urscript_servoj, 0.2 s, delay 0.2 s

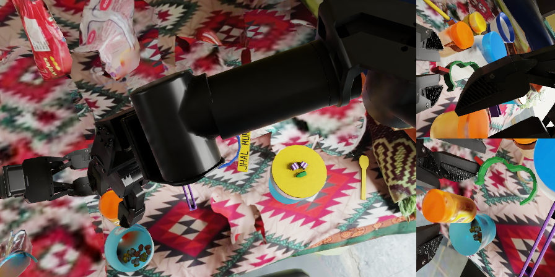R joints -94 -11 102 -101 128 -45 -38, 322 150 176, -19 37 -91, -89 -46 0, 51. L joints -46 62 -77 -80 35 -32 -47, 410 156 127, 9 -89 -44, -97 2 -25, 18. Camera 158 6 865, 34 -8 -94, -23 -97 0
servoj([-1.6458, -0.1907, 1.7724, -1.7685, 2.2370, -0.7838, -0.6546]) # right
rq_move(96) # right
servoj([-0.7991, 1.0795, -1.3526, -1.3957, 0.6082, -0.5571, -0.8156]) # left
rq_move(199) # left

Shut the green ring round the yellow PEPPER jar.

servoj([-1.6346, -0.1941, 1.8064, -1.7266, 2.2921, -0.7097, -0.7056]) # right
rq_move(224) # right
servoj([-0.8193, 1.0386, -1.3486, -1.3283, 0.6201, -0.5824, -0.8812]) # left
rq_move(195) # left
